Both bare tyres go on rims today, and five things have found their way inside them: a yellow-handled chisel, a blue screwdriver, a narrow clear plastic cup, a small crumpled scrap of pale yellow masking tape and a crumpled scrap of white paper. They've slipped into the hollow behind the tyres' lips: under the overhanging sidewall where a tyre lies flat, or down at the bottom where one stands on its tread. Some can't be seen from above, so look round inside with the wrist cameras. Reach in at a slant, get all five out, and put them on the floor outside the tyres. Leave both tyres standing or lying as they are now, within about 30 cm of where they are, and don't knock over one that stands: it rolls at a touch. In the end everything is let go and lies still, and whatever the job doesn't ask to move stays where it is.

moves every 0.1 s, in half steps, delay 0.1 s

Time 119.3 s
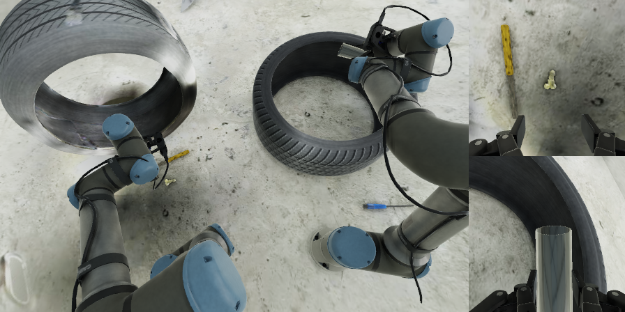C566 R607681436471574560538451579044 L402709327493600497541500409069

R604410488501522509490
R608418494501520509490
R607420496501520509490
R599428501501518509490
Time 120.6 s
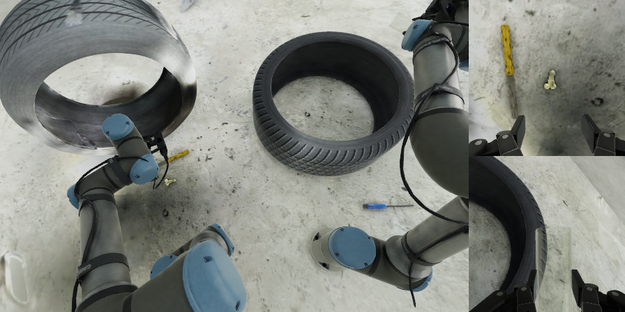C566 R637658434477572566557455568044 L402709327493600497541500409069

R582576499485512505490
R666656490472524510490
R735730464461536517490
R667668466471524512490
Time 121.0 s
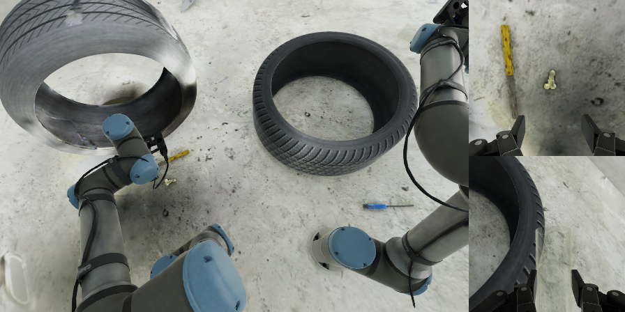C566 R662680432481579558568468566044 L402709327493600497541500409069

R676690440471526514490
R688718410467530517490
R668692417472528515490
R635672408474524515490
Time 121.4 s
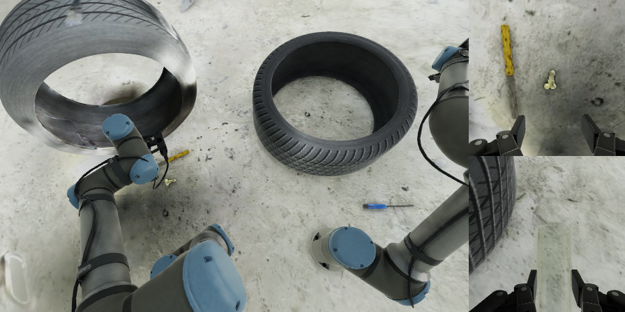C566 R696718418482588544582488556044 L402709327493600497541500409069

R614656406479520515490
R613658401479520515490
R549574453491510507490
R512522487
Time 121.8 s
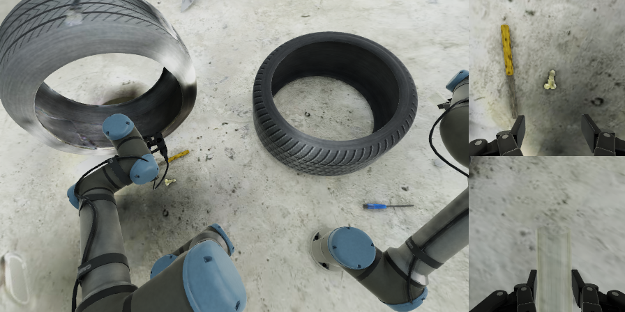C566 R711739405479590537587499549044 L402709327493600497541500409069

R501504498
R500504500
R501504498
R501504498
R500504500
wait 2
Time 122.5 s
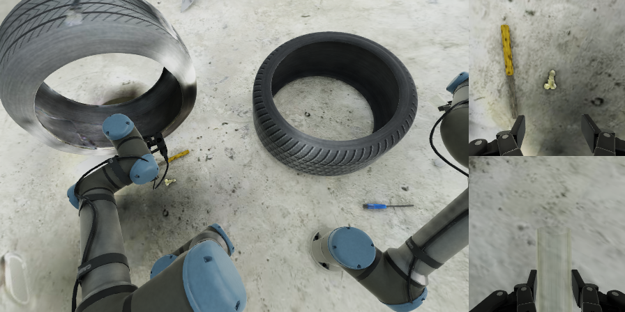C566 R711740405480591537587500549044 L402709327493600497541500409069

hold
R500506500
R501512498497498501490
R501514498
R500510500
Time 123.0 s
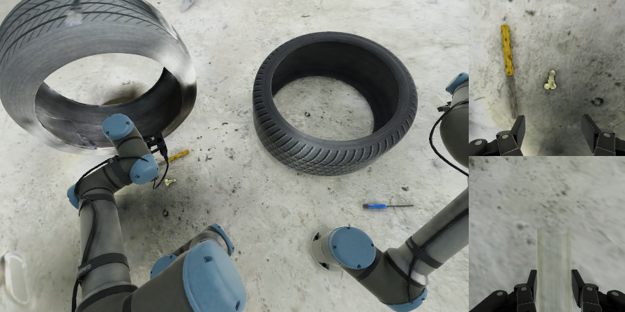C566 R711741404479591536587501549044 L402709327493600497541500409069

R500502500500500500527
R500498500500500500527
R502470494500500500527
R506444490500500500522
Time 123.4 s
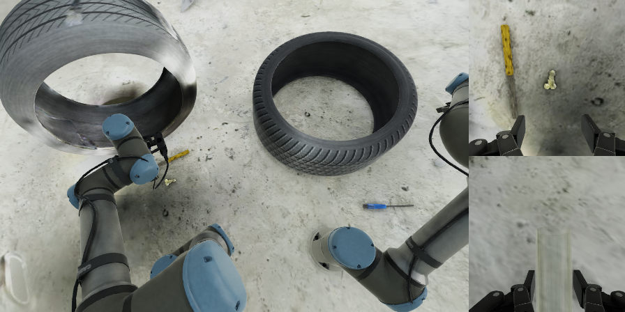C566 R711741404478591536587501549063 L402709327493600497541500409069

R511404483501500498508
R514386482
R513374477
R515376478
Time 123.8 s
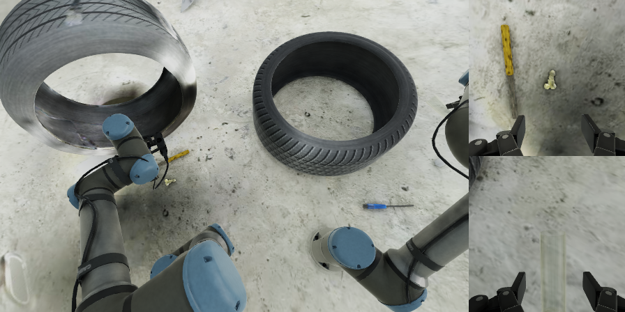C566 R713724401479591536587501549071 L402709327493600497541500409069

R513386479
R511394483
R506434490
R504468495
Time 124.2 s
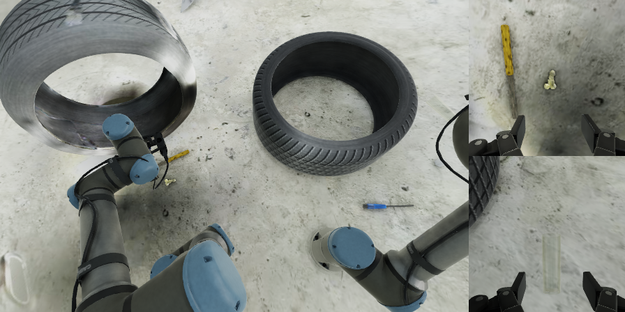C566 R715706398479591536587501549071 L402709327493600497541500409069

R500494500
R500494500
R500494500
R500496500
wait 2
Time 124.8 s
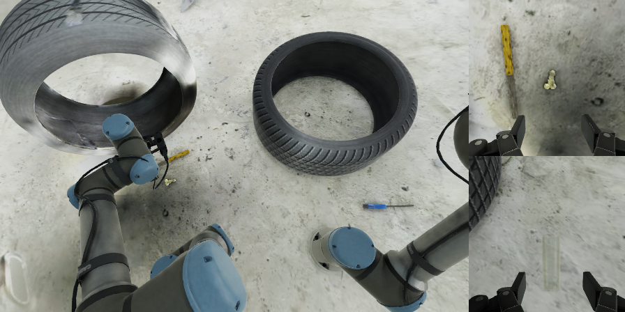C566 R715705398479591536587500549071 L402709327493600497541500409069

hold
hold
hold
hold
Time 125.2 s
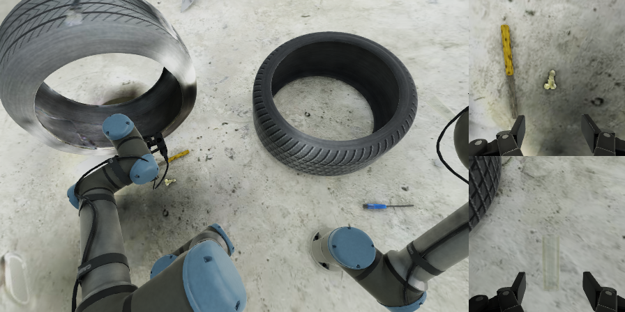C566 R715705398479591536587500549071 L402709327493600497541500409069

hold
hold
hold
hold
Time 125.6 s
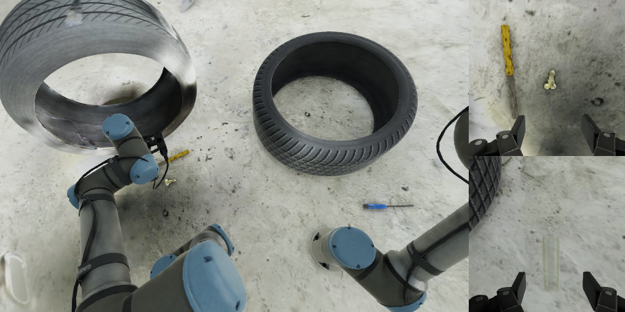C566 R715705398479591536587500549071 L402709327493600497541500409069

hold
hold
hold
hold
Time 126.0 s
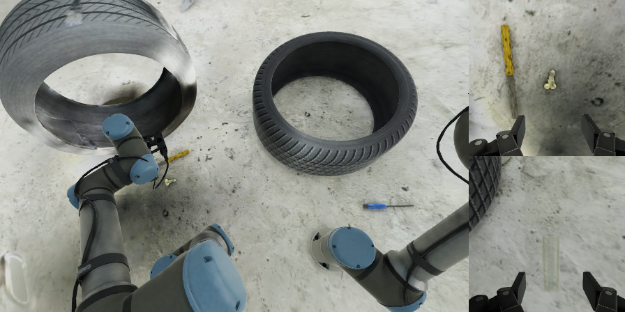C566 R715705398479591536587500549071 L402709327493600497541500409069

done
